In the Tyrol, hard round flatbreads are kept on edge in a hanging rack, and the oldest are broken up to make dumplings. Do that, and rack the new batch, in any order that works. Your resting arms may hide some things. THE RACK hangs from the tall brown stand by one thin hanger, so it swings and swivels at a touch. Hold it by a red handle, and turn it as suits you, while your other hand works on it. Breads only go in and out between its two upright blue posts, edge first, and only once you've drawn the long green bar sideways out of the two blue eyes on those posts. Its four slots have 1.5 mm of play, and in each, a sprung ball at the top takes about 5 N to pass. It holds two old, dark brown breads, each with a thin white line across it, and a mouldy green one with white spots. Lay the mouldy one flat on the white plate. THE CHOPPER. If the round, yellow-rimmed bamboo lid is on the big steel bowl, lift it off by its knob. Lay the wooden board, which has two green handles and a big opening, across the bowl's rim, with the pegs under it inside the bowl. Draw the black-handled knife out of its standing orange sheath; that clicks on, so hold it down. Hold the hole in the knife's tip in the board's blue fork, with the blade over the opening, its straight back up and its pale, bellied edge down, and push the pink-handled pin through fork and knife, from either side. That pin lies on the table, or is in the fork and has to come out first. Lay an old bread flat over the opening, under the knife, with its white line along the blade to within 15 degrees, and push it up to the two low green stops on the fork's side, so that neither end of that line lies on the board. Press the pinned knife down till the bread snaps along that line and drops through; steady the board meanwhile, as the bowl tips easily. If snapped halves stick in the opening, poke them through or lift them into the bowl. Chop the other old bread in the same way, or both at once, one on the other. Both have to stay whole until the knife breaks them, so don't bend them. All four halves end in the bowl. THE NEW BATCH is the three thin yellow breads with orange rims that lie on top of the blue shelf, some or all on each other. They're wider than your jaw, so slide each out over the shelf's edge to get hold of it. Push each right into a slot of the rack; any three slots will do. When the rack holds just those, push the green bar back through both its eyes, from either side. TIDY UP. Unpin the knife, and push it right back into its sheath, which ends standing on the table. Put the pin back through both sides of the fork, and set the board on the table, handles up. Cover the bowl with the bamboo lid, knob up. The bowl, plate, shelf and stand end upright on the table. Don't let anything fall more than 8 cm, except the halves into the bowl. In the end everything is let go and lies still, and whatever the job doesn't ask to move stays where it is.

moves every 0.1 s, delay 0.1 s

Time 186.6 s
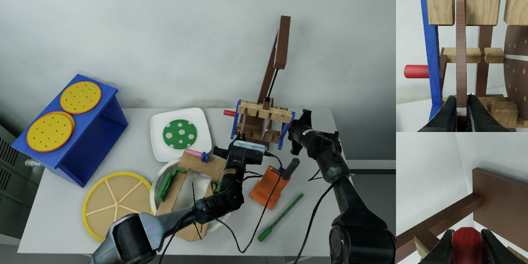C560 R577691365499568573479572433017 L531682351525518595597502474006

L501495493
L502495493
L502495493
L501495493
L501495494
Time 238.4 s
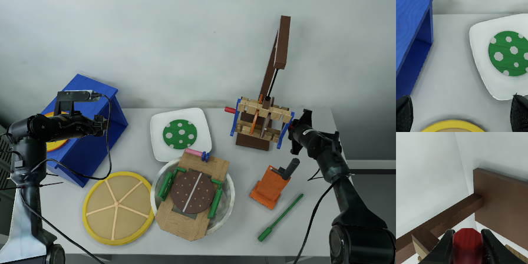C560 R577691365499568574477571434017 L423659351518579558598488486069

L462499501502498497500
L472500501
L472501501503499498500
L469501502504499498500
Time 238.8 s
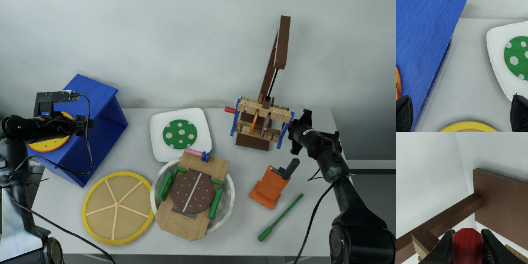C560 R577691365499568574477571434017 L411659352517577561599487489069

L462501502505498498500
L471503502504498498500
L471503503505498498500
L467503504507497498500
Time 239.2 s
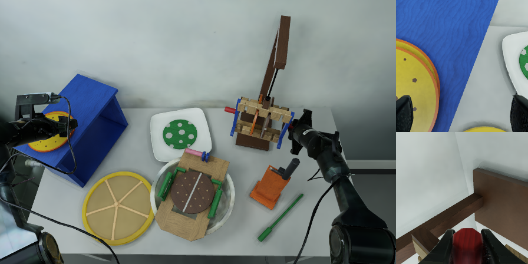C560 R577691365499568574477571434017 L400659352516574565599487491069

L460505505508496498500
L469506505506497498500
L469507505507497498500
L467508505508497497500
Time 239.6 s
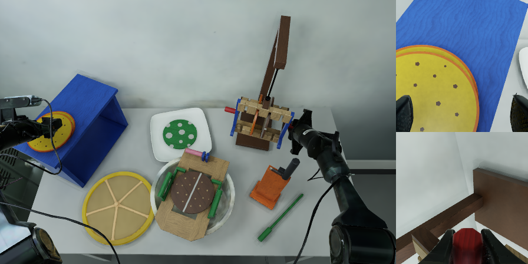C560 R577691365499568574477571434017 L388660353514569571599487494069

L464508505508496498500
L469508505507497498500
L476509506506497498500
L482510506506498498500
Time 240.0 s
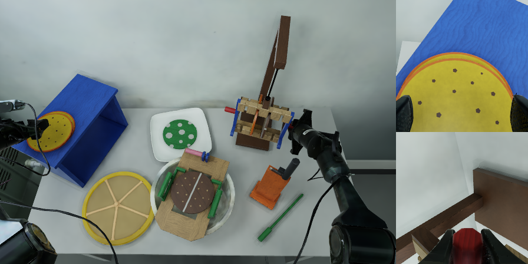C560 R577691365499568574477571434017 L376662355511563577599487497069

L485510506505498498500
L487509505504498498500
L490508505503498498500
L492507504503498498500
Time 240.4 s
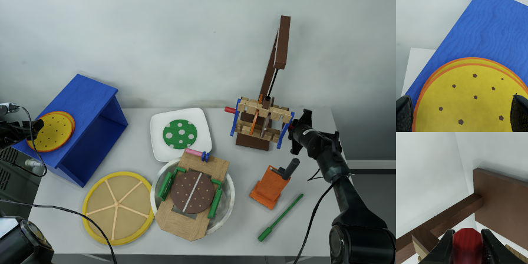C560 R577691365499568574477571434017 L372664356510560579599487498069

L492507504503499497500
L492507503503499497500
L492507503502499498500
L494505503502499498500
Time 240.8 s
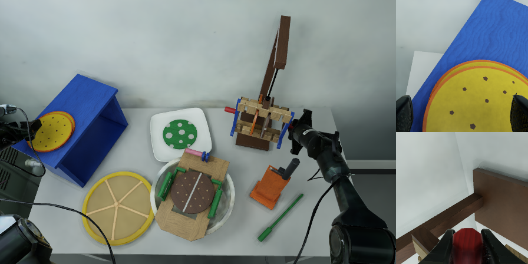C560 R577691365499568574477571434017 L370666357510558581599487498069

L497504502
L499503501
L500502501
L500502501
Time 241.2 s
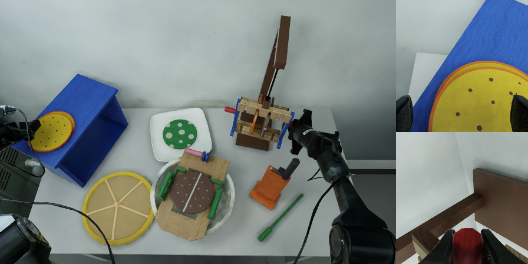C560 R577691365499568574477571434017 L369667358509558581599487498069

L500502501
L500502501
L500502500
hold
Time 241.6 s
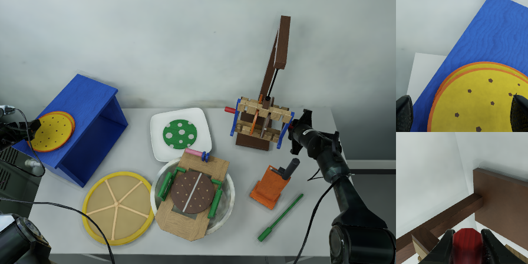C560 R577691365499568574477571434017 L369667358510557582599485498069

hold
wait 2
L501508505
L502515510
L502520513499500501500
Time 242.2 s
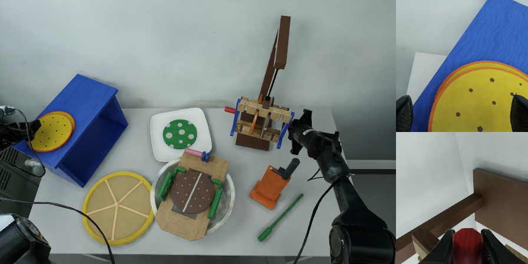C560 R577691365499568574477571434017 L368669358509557582599485500069

L504520513
L505516509
L504512506
L504507503
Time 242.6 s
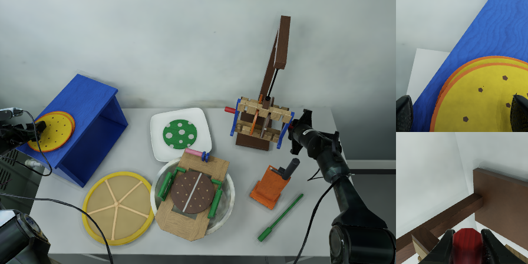C560 R577691365499568574477571434017 L368675361508558581599485500069

L504503503
L514501501
L522500500
L530499499
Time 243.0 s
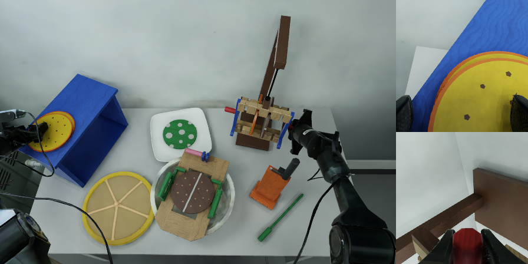C560 R577691365499568574477571434017 L371678361509559581599485501069

L532493499
L533493498
L533493498
L530493498
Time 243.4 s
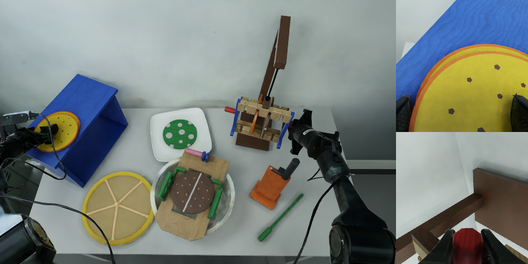C560 R577691365499568574477571434017 L379677360508558581599486500069

L526494499
L518494500
L512495500
L506485500
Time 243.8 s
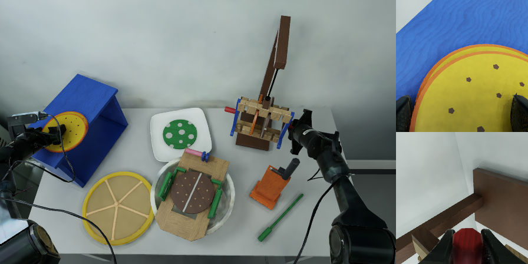C560 R577691365499568574477571434017 L383677360508558581599487500069

L502475500
L503469497502498497500
L506468493502494495500
L511474487503489492500
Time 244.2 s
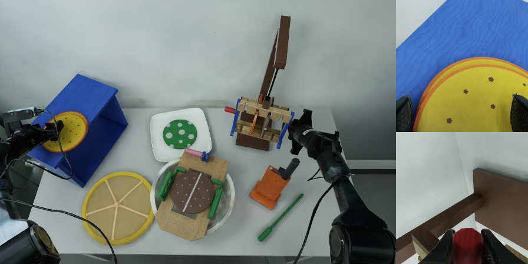C560 R577691365499568574477571434017 L383671359508557582598483503069

L515476484504485490500
L518482482505482489500
L520486482505482488500
L520489481506482488500
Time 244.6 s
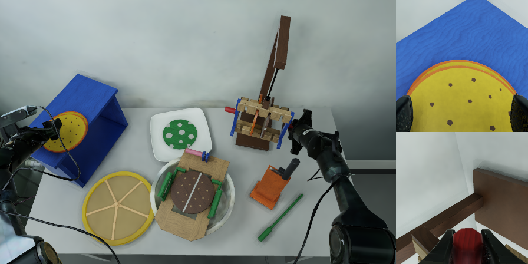C560 R577691365499568574477571434017 L388666354499554584593470521069

L519490481507482488500
L519492481508483487460
L519493481509483487460
L518495481510484487471
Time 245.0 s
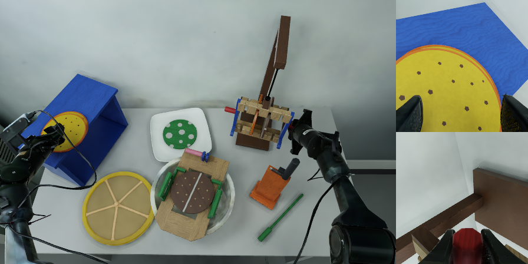C560 R577691365499568574477571434017 L394665348489549586581455536035

L517496481512485487491
L516497482513486487500
L515497484514487487500
L514498486515488486500
